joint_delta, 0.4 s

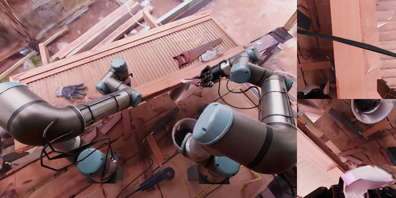R joints 60 -97 119 -96 -56 -117, 444 -236 688, 8 60 -80, -99 14 0, 35. L joints 57 -87 127 -131 -91 37, 428 184 560, 1 -2 -100, 94 35 0, 87. Camera -109 33 1491, 48 2 -88, 0 -100 -2

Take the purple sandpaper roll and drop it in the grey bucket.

R500500500500500500465 L536474563469505493501
